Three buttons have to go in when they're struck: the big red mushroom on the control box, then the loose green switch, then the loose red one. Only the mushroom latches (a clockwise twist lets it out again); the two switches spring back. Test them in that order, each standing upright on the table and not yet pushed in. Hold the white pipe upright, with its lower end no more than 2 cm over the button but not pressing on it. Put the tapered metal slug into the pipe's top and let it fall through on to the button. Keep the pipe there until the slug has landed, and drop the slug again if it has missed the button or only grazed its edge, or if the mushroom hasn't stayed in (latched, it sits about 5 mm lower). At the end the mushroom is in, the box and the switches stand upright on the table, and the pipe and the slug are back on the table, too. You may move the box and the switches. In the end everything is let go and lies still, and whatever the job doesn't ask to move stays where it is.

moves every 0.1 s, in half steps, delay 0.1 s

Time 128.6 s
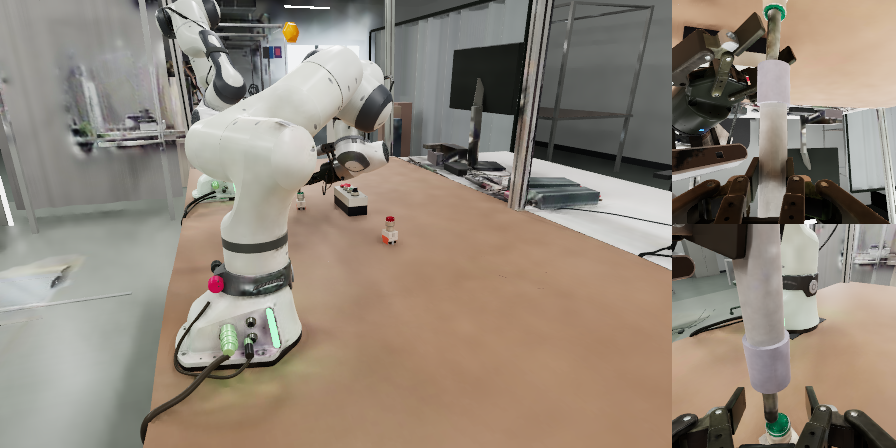C519 R465591618418537543547501588044e505508486 L469557617580530551446500584027e372450655

R496500487501498499460
R496500487501498499473
R497500489501498499480
R498498490501498499486
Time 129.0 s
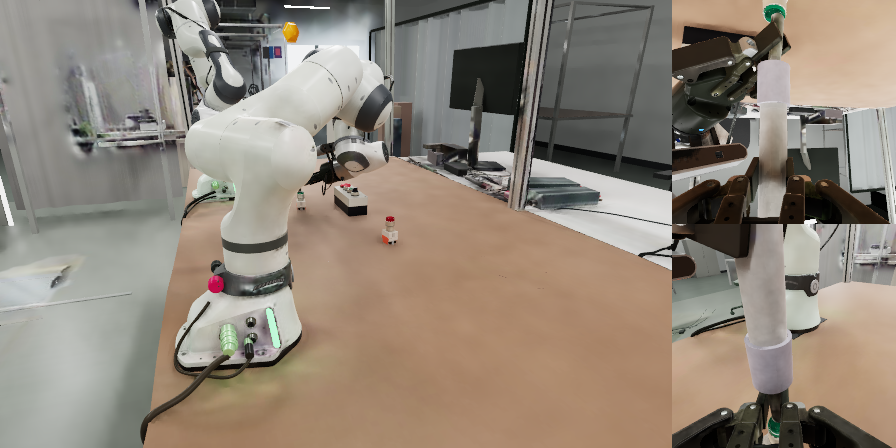C519 R464591617418537543546501589015e505507485 L469557617580530551446500584027e372450655

R501498493501500499485
R501498496501500499485
hold
hold
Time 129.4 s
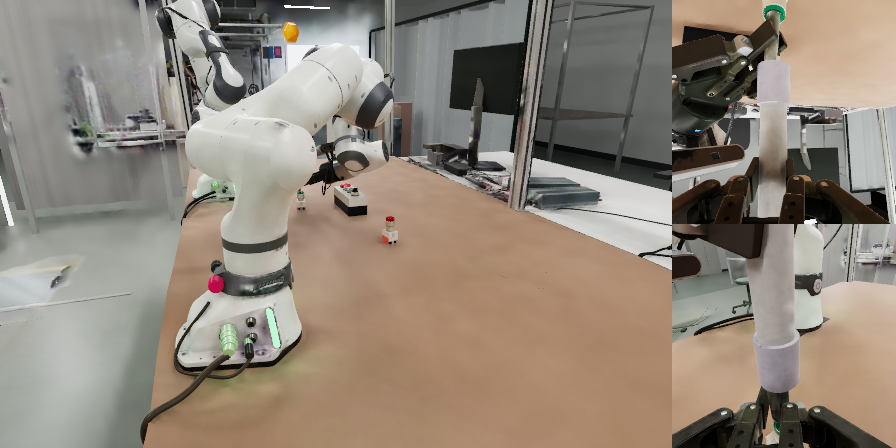C519 R464590616418538542546501589015e505506485 L469557617580530551446500584027e372450655

hold
hold
R500486503 L500470500
R500472503 L500440500
R499472501 L500440500
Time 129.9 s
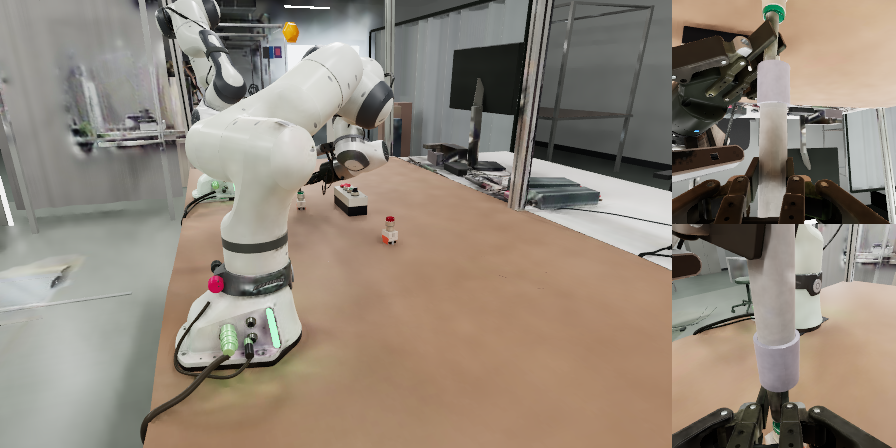C519 R464590616418538543546500589015e505505484 L469556617580531552445499584027e370450657

R521462487 L500414497
R543456475 L499400496
R563454458 L505418489499506499490
R574454446 L511442477497510497490
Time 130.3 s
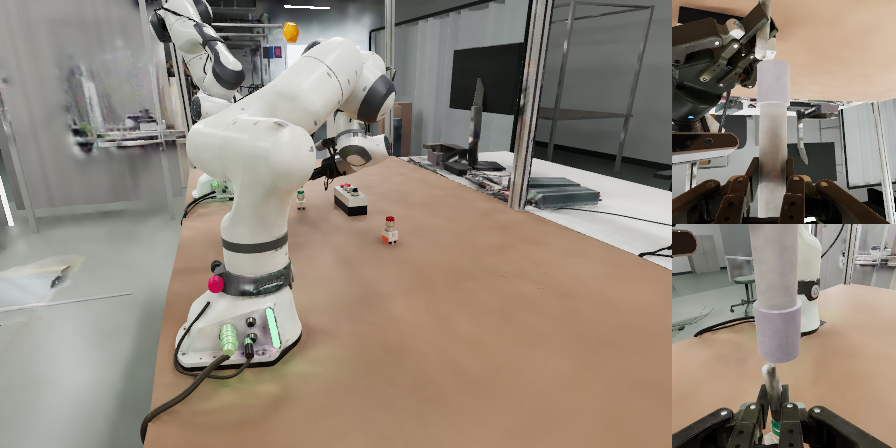C519 R469585614418538543546499589015e507501482 L469544617579530553445499583027e362452662

R577456441497502503490 L518470470497510500490
R554468452 L515490476499508501490
R543466450 L528504463499510501490
R537462447499502501490 L543510450499514501490
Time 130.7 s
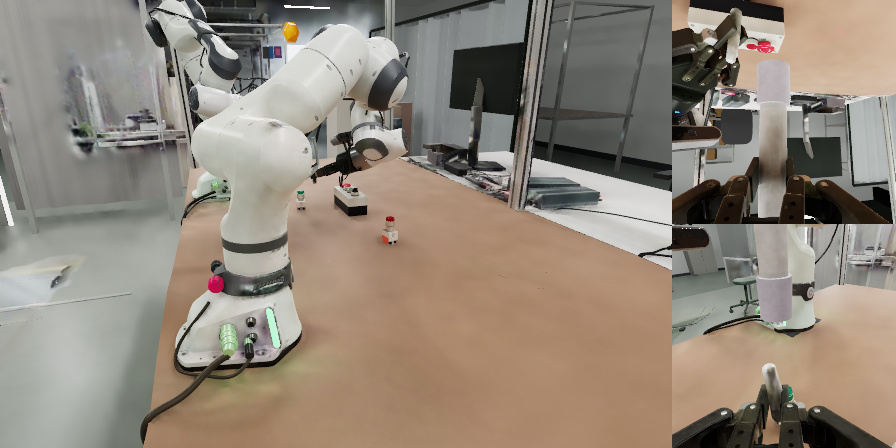C519 R480580606419539544548500588015e511495475 L470540615582529550448500585027e358454664

R543456441 L555516437500518503490
R535458453 L546522444499514504490
R540454450500504503490 L546532438497514506490
R543452450 L547536431497514506490e605468463
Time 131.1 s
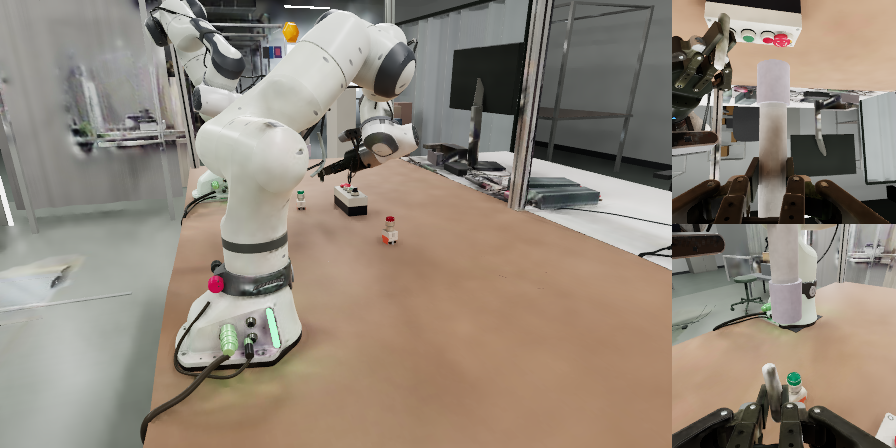C519 R487577598420540544548500587015e513488469 L476539609585527545453499588027e361453660

R549448444501506504490 L552540423496516504490e621468461
R537452458501506504490 L543540433494514506490
R540448455501506504490 L545544433493512507490
R542446454501506504490 L548542430493514507490
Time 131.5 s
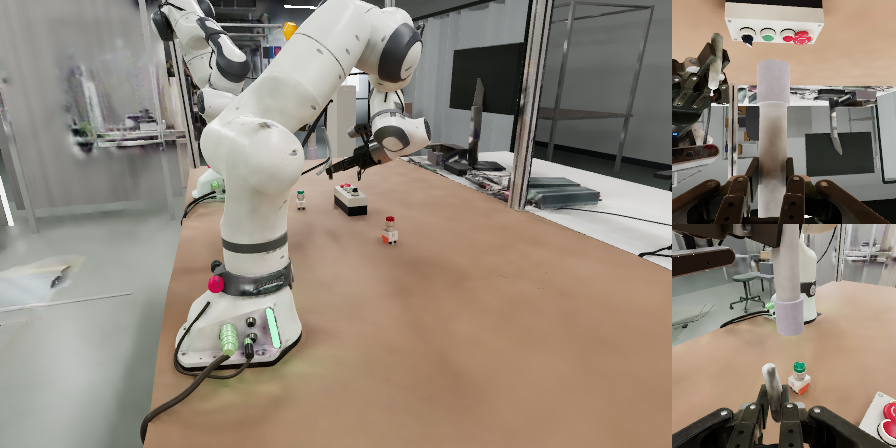C519 R495573589421541545550501587015e514482462 L482541602588527539460498591027e369451656

R547442448503506503490 L552540423493516504490
R539448463503506503490 L543536436493512504490
R540446458503506503490 L544538434492512506490
R542444457503506503490 L547538431492514506490
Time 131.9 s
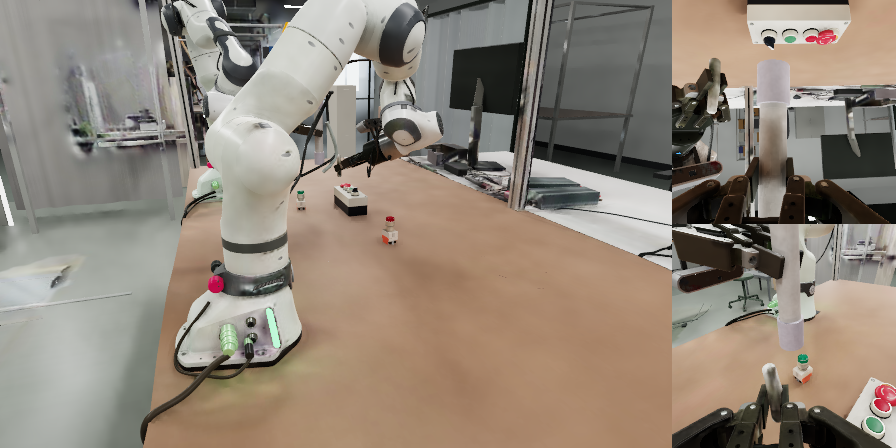C519 R502569581422542547552501586015e514476456 L489544595590527533466497594027e381449654

R546440450503508503490 L552536423492516503490
R539444463504506504490 L543536436490510504490
R540442458504506504490 L545540433489510506490
R540440455503506503490 L550542426490512507490
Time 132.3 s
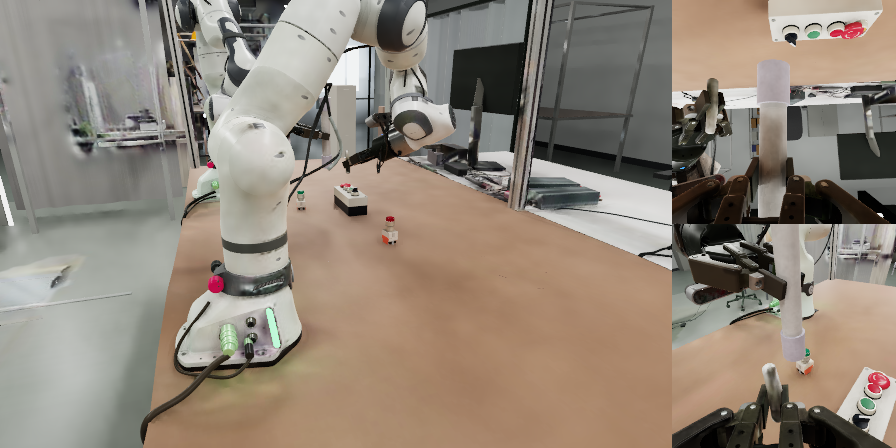C519 R508564572423543548554501584015e513471450 L495545588593527527473496596027e394448653

R544436451503508503490 L557542418489516506490
R536442463503508503490 L545540433489512506490
R537438458503508503490 L550544434490512507490
R539436454504506501490 L554542430492512506490
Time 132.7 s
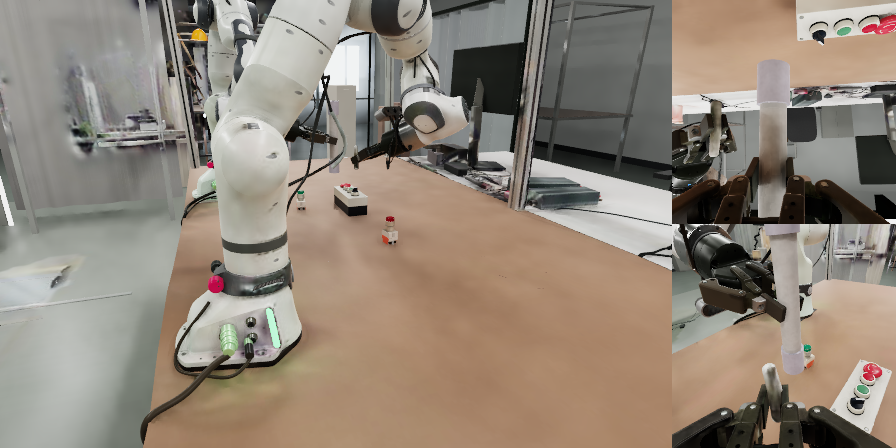C519 R514559564425543550556502583015e510466444 L501548580594528520480496598027e409450653

R543432447504508501490 L559540418490516504490
R536440460504506501490 L545538430493512504490
R539438457504508501490 L547542428494512506490
R539436454504508501490 L550544423496514504490
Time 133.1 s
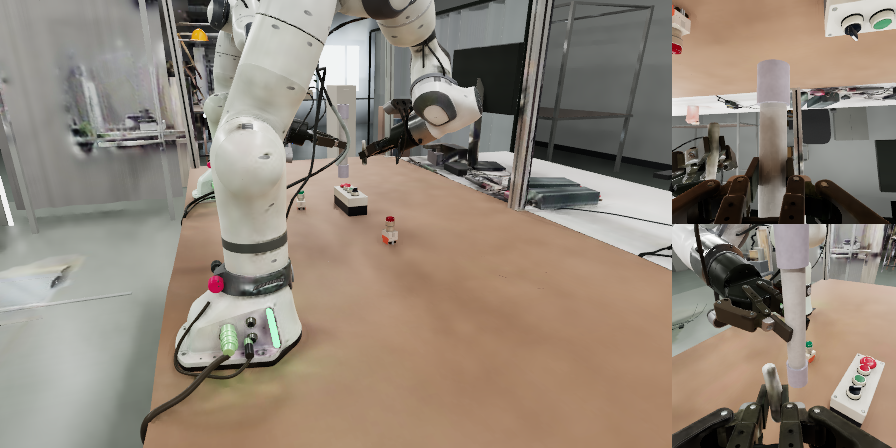C519 R520554555426544551558502582015e506462439 L508550572595528513487498599027e420453653

R542430448504508501490 L558542414496518504490
R535436461504506501490 L547542428496514504490
R537434458506506500490 L550546426494514506490
R539432457506506500490 L552548420494516506490
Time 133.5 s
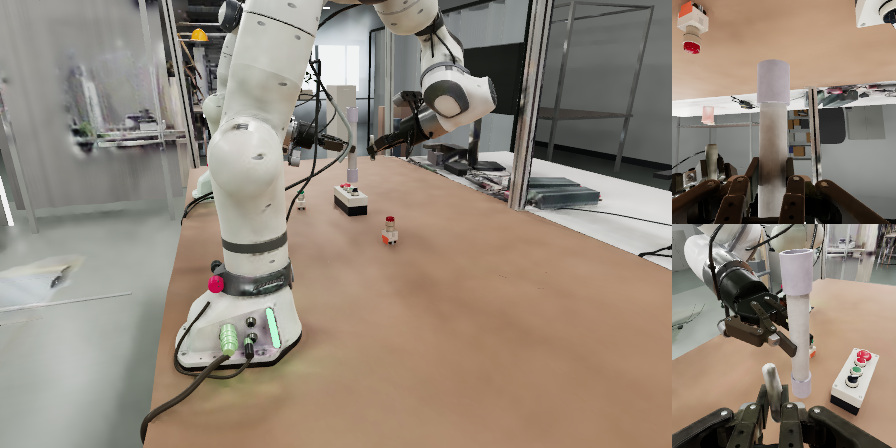C519 R525549546428545553560502580015e502458435 L515552564596527507494498600027e428457652

R544428448506508500490 L558550411494520506490
R537436461506506500490 L547548426496516507490
R539434457506506500490 L548552424496516507490
R539432454506506500490 L551552418496518507490
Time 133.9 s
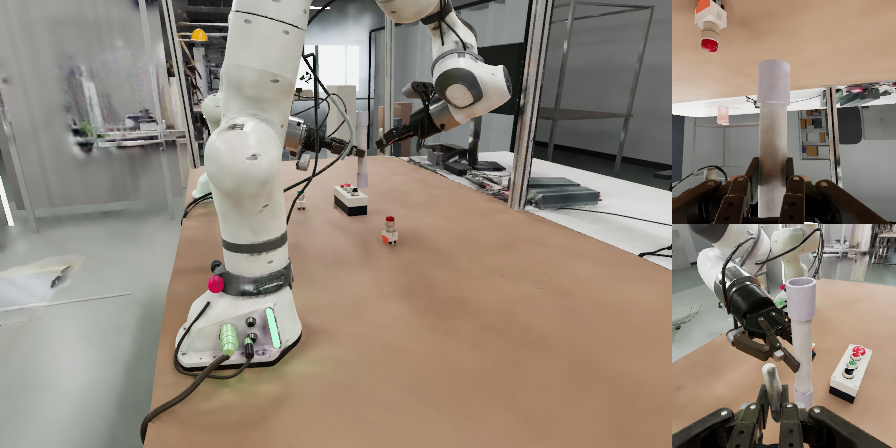C519 R530543537429545555562502578015e498456432 L522554556596528499501498600027e435462651

R543428447506506500490 L556552410494520506490
R537438458504506499490 L548550424496516507490
R539438457504506499490 L548554427496514507490
R535440458504504499490 L545554427496516507490e555558472
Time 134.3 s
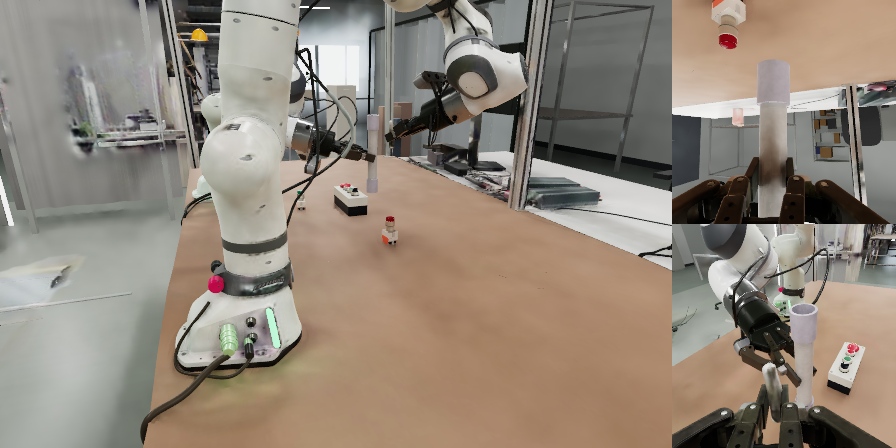C519 R536538528431545557565502576015e495454429 L529556548596528492509497600027e441467649

R533442460 L543552427496516504490e549558472
R530444463503502497490 L540550433496514504490
R528450471 L531548441496512504490
R525454477 L526548447496510504490
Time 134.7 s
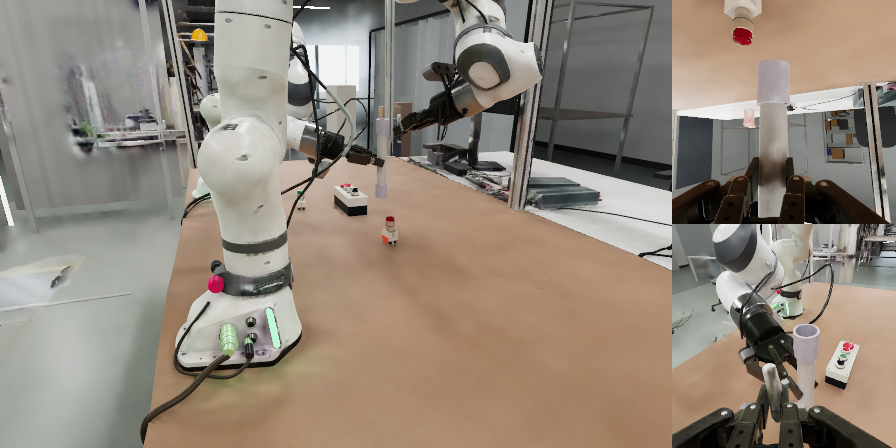C519 R540533522433545559567501574015e492452427 L535557541595528486515498599027e445471647

R521458481503500497490 L523546453496510504490
R519462483 L520546459497508506490
R520464486 L518544461497508506490
R520464486 L516544463496508504490
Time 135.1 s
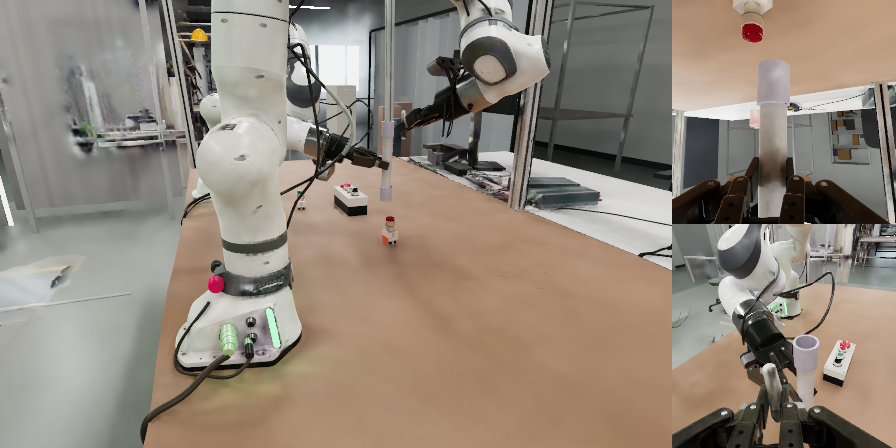C519 R541531519434545560568501574015e491452427 L537558538594529484517498598027e447473646

R518464487 L516544463496508504490
R518464487500498497490 L515544464496508504490
R515466490 L514544469496506504490
R514468494 L509542473496506504490
